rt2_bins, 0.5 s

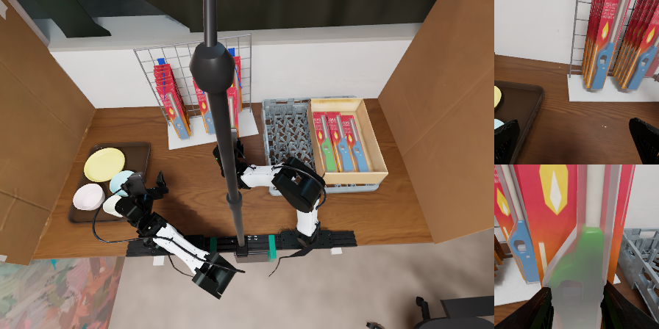R 388 31 204, 99 -3 -16, -3 -100 0, 36. L 223 337 200, 99 6 -13, 7 -99 12, 91. Camera -186 -19 976, 49 -1 -87, -4 -100 -1

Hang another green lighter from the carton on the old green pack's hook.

0 142 173 122 138 99 154 255 128 128 128 128 128 128 0
